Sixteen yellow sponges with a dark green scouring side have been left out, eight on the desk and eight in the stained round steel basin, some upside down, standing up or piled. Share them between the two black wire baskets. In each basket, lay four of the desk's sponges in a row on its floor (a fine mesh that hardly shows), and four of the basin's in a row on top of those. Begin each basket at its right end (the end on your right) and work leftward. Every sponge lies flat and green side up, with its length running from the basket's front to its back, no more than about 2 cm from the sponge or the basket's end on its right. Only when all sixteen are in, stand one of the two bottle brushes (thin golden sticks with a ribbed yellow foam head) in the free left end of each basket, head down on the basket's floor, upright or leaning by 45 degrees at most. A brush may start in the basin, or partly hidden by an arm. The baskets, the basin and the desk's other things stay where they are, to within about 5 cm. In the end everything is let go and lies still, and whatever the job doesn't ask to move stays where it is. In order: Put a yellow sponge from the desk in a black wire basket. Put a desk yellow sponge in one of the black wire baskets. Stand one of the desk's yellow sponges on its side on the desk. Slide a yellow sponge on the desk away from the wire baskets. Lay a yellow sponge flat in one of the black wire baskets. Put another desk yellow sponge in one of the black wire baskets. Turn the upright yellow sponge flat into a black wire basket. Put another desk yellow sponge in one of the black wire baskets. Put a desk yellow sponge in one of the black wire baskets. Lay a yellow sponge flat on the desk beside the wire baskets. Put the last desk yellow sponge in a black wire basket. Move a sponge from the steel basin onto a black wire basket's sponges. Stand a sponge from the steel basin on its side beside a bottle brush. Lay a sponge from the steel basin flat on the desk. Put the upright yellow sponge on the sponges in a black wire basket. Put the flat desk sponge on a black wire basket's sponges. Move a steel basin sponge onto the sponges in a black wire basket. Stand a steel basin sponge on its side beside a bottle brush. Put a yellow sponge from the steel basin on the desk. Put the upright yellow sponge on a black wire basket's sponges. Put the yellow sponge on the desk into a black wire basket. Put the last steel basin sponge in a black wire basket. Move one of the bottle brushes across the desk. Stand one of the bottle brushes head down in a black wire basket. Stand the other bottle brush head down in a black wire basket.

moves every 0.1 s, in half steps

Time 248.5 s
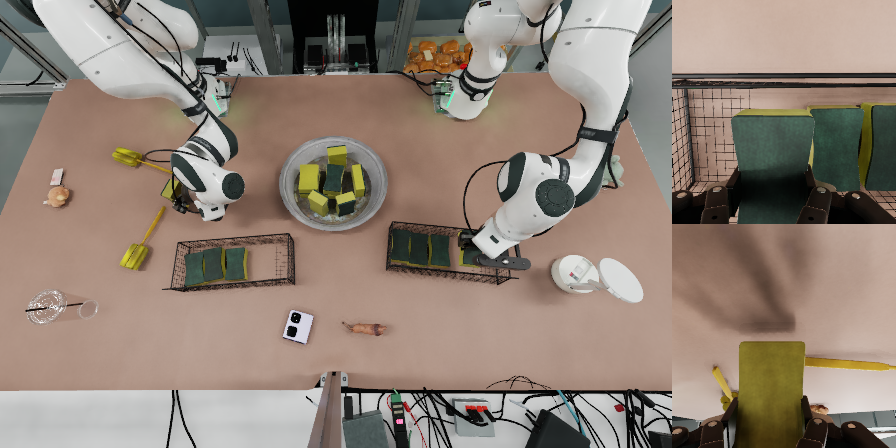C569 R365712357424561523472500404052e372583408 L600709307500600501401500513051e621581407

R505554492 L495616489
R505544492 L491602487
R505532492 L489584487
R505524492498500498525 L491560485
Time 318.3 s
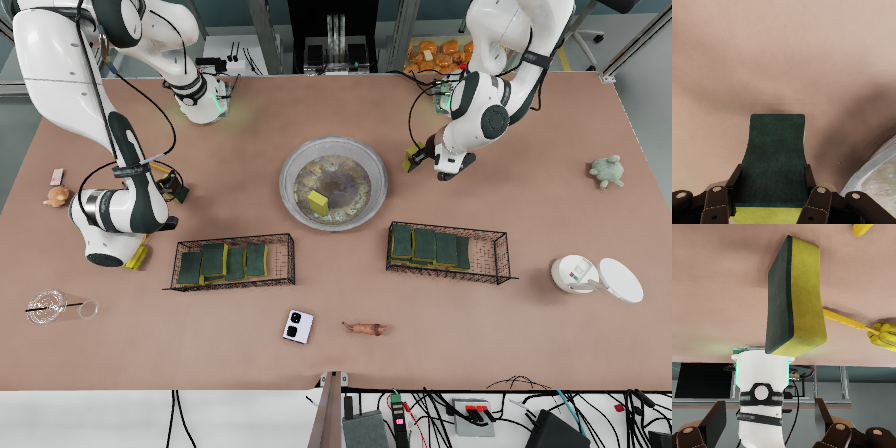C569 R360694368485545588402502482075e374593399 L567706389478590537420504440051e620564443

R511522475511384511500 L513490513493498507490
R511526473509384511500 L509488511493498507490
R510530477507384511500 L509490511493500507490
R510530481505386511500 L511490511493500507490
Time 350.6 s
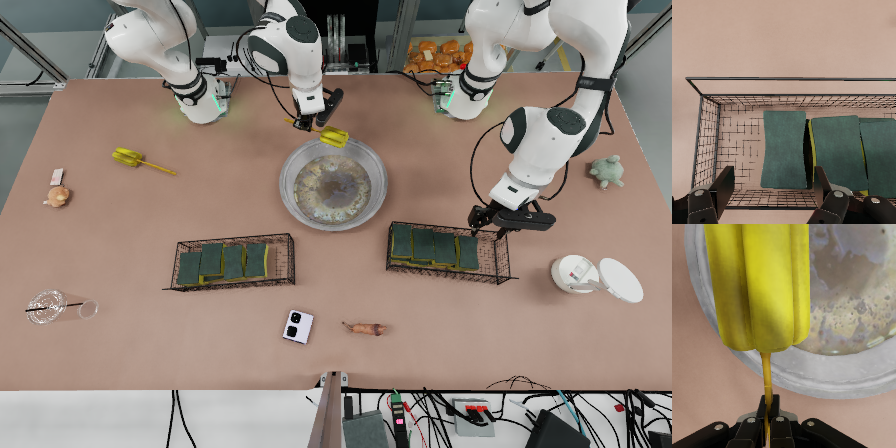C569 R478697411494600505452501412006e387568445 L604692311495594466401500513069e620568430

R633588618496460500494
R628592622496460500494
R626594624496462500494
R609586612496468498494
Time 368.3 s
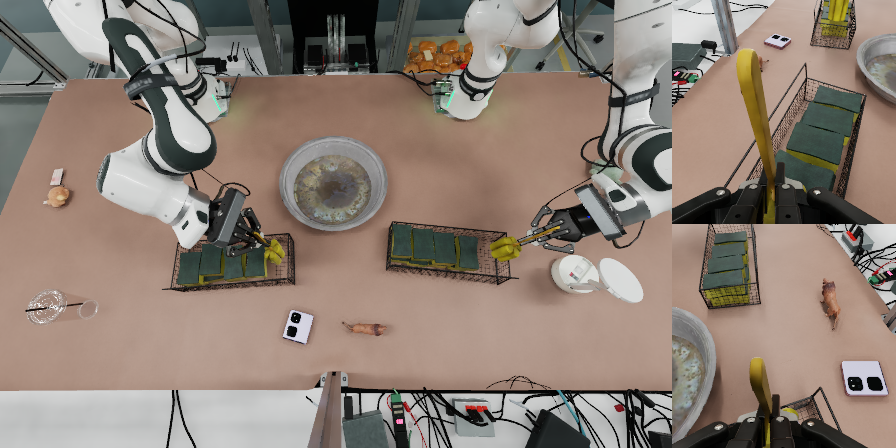C569 R455674302562577485476500403006e379578416 L618677302426564479472500596008e626576413

L497500506
L499502506
L499502506
hold
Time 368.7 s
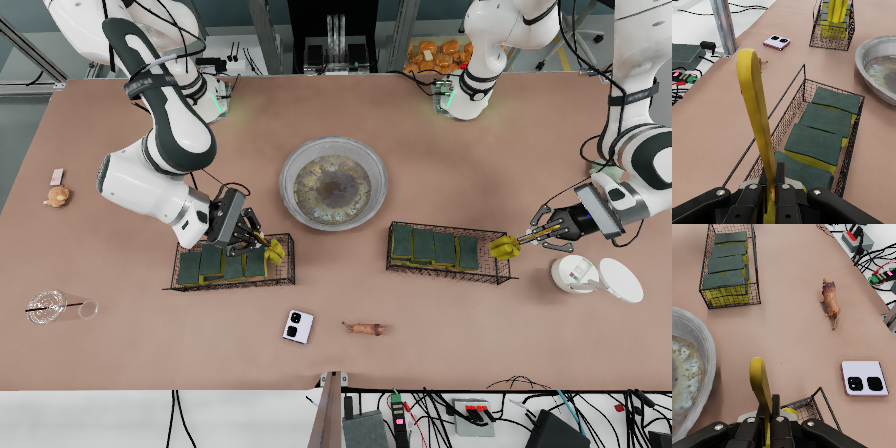C569 R455674302562577485476500403006e379578416 L618677303426564479472499596008e626576414

hold
hold
hold
hold
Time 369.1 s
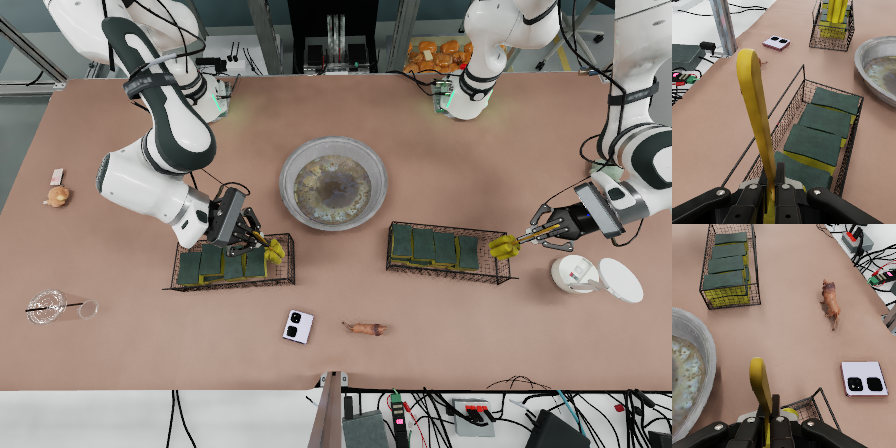C569 R455674302562577485476500403006e379578416 L618677303426564479472499596008e626575414

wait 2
R498502502
R500518498 L503518494
R501534492 L501532488
R501566492 L501564490
R503596490 L503594488
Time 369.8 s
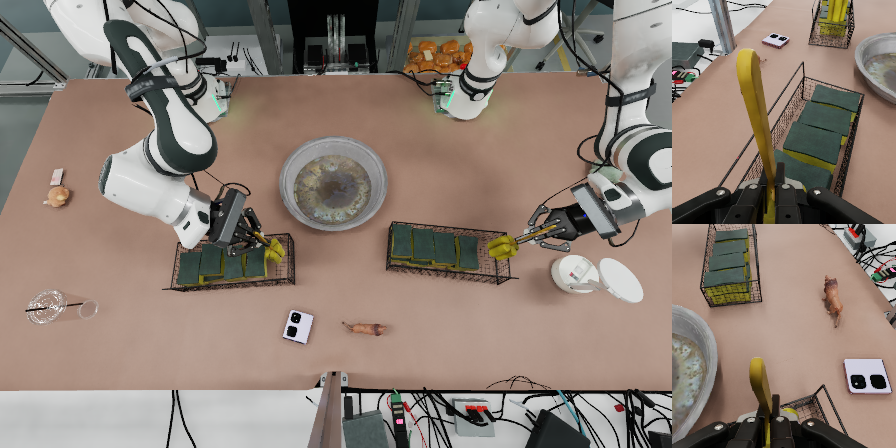C569 R454677303562577486476501403006e380579415 L617680304426564479473500596008e626576413

R503612488 L505612486
R506614484 L506620484
R510598485 L506606483
R510580485494500495494 L506588481
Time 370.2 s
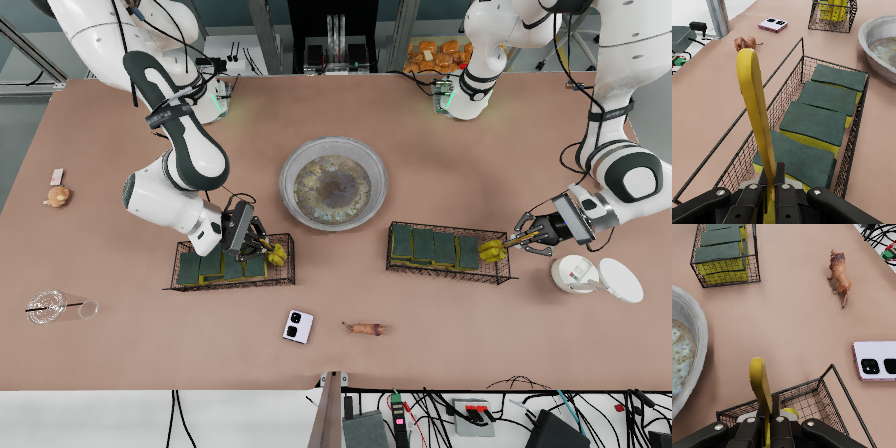C569 R454692303561578487476502403006e381583410 L617694305427565480473499596008e625581407

R510554485494500495494 L506562479
R508536485494500495494 L506542479
R508520485494502495494 L506526477
R508510485494502495494 L506518479
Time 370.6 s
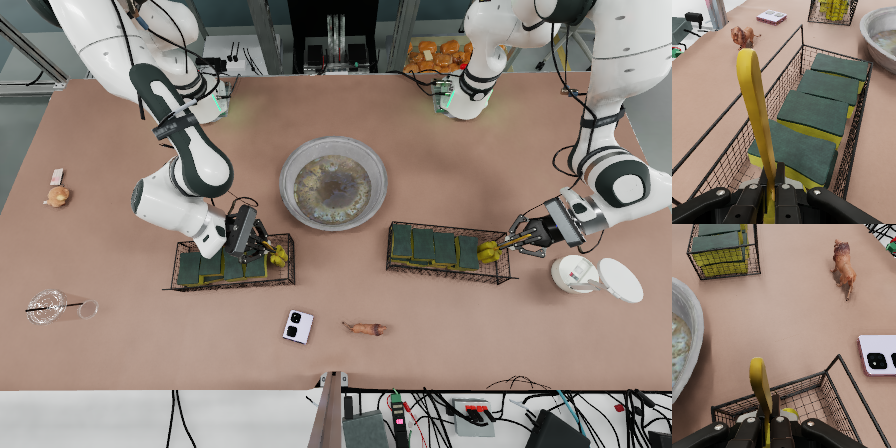C569 R454697303561578487477502403006e382585408 L617699305427565480473499596008e624583405

R508508485494502495494 L506514479
R507508487494502495494 L506514479
R507508489494502495534 L506514481498498502533
R505508488494502495534 L506512481498498502533
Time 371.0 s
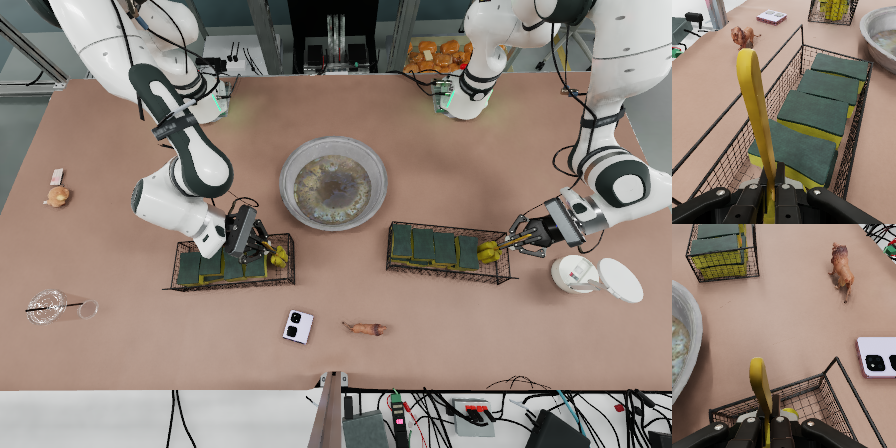C569 R454696303562577486476502403012e382585408 L617699305427565480473499596014e624583404

R503510492496500498534 L506512481498498502533
R503510494496500498522 L506512484498500500520
R503510494496500498509 L505512488500500500506
R503510494 L503508492
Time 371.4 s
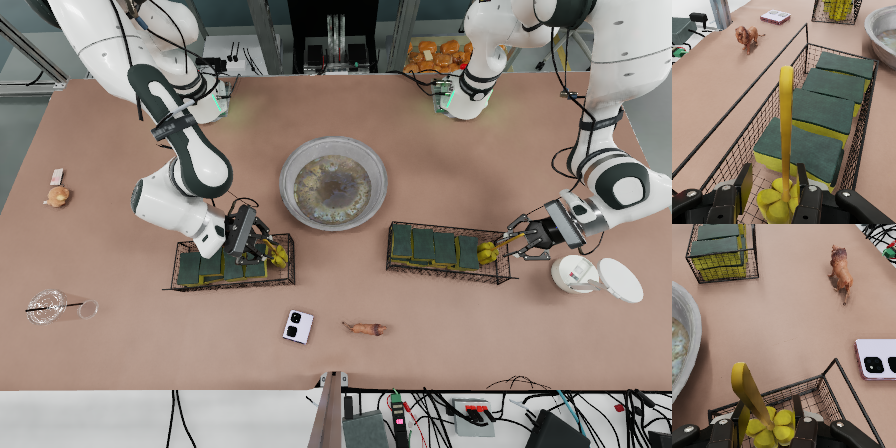C569 R454696302562577486477501403040e381585408 L618700304427565479472500596041e624584403

R496504500 L506498499
R487500505 L512492503
R469482511 L529476513
R454464517 L544462521
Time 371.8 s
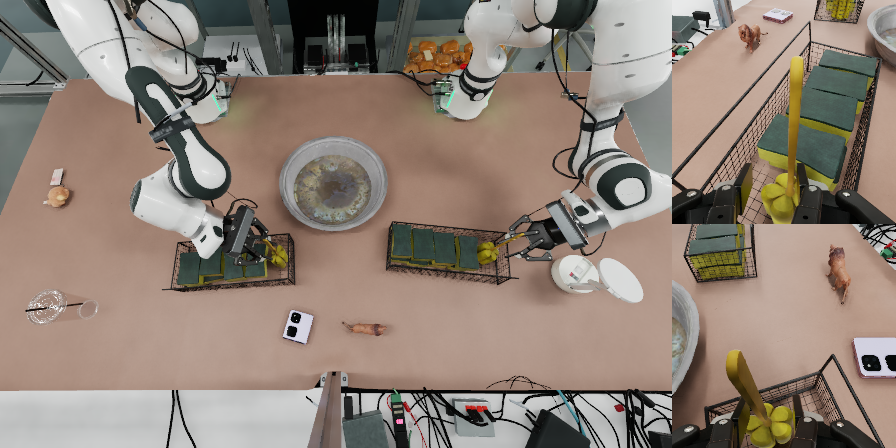C569 R452697302562577485476500403040e380585408 L620700303427565478471500596041e625584403

R439444524 L559446530
R430428533 L571432537
R434428535502498500540 L566432539502506500540
R440434536502498500540 L558436538502506500540
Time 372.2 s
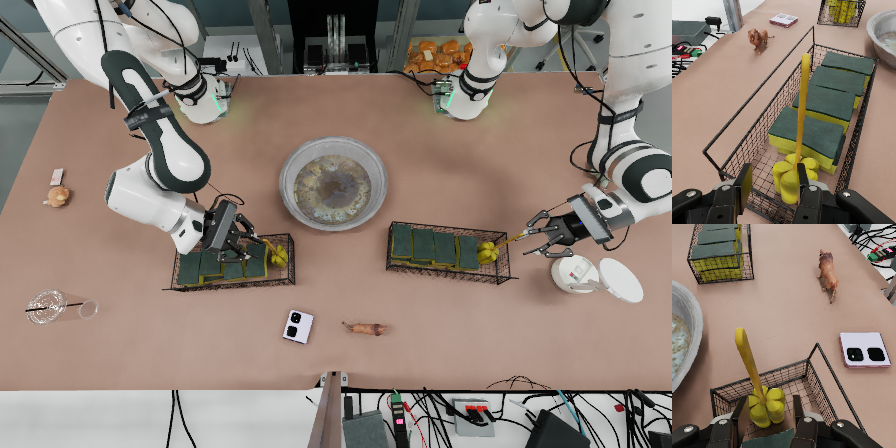C569 R444689302563576483475499403046e377580412 L630694304427563476470501595048e629583405

R455454532502498502540 L539450532504506498540
R467470527504496502536 L525464529504506498535
R480484522504496504523 L509476525506506499521
R486492519504496504510 L502482524506506499509
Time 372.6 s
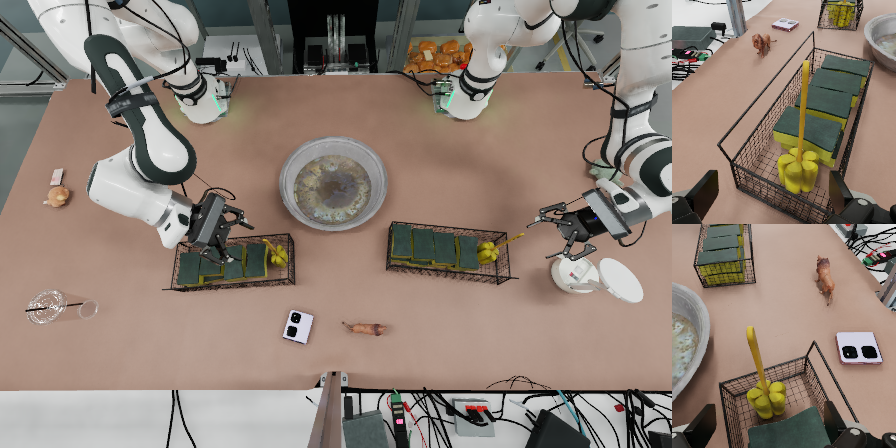C569 R440684304563575483474499403089e375577416 L635690305426563475470502595090e631581406

R488496517504496504500 L500486524506506499500
R488496517504496504500 L501486526506506499500
R488496517 L501488526506506499500
R488496517 L501488526506506499500
R489494513 L502486520506504499500
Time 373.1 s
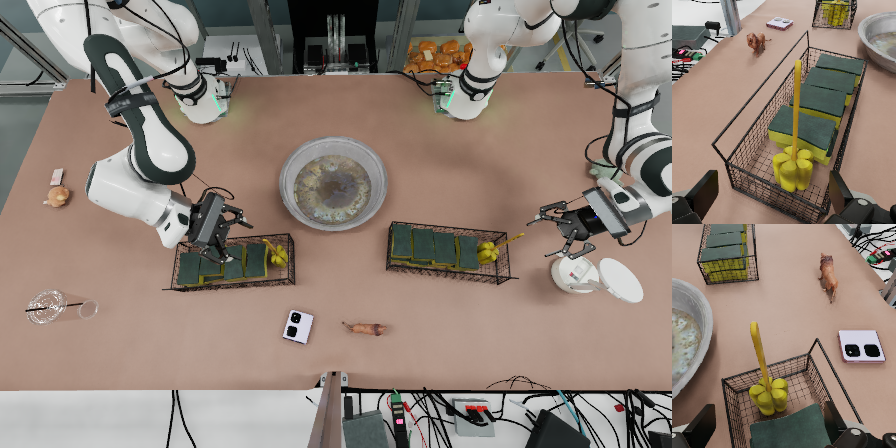C569 R439684305563576484476500403089e375577416 L635690307426564478472501596090e631581407

R493494511 L501486514
R497494508 L499490508
R502498504 L498496504
L496502504
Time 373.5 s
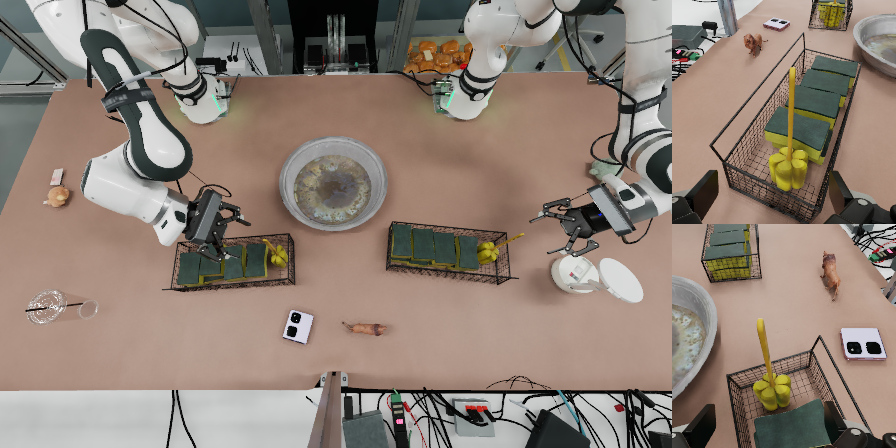C569 R438683306562577485477500403089e374576418 L635688308426564479473500596090e631580408

R504504498 L496506502
R502504498 L496506502
R502502496 L496506502
R500502496 L498506502
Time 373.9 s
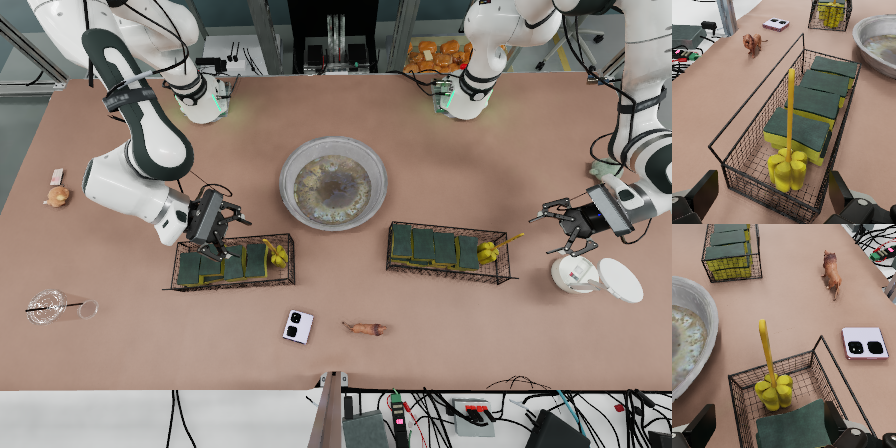C569 R439683306562577485476501403089e374576418 L635688308426564480473500596090e631580408

R500502496 L500506502
R500502496 L502504500
R500502496
R500502496
R500502496
R500502496
R500502496
R500502496
R500502496
R500502496
R500502496
R500502496
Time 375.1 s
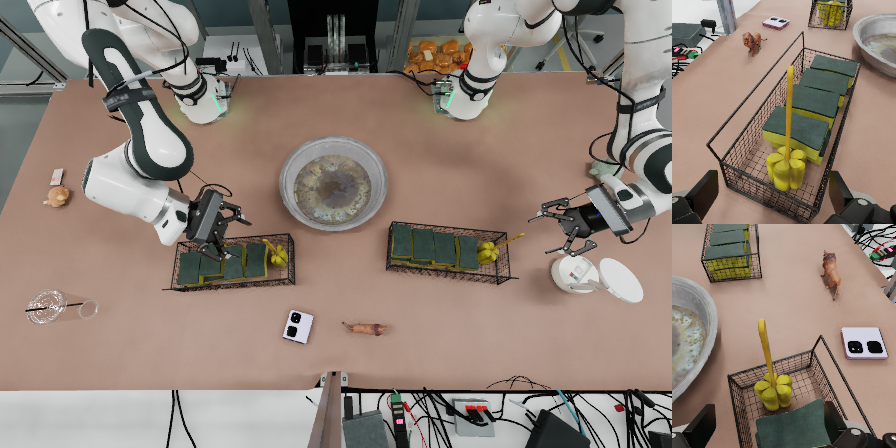C569 R438684306562577485476500403089e374576418 L635688308426564479473499596090e631580408

R500502496
R502502496
hold
hold
hold
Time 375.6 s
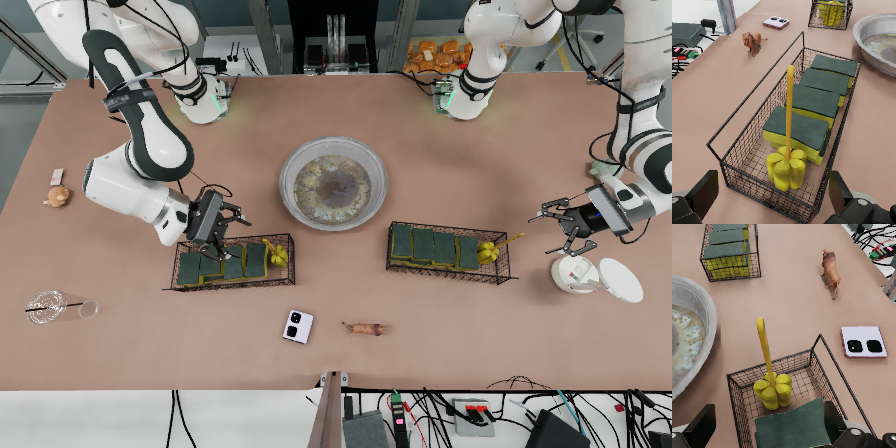C569 R438684306562577485476501403089e374576417 L635688308426564479473499596090e631580408

done
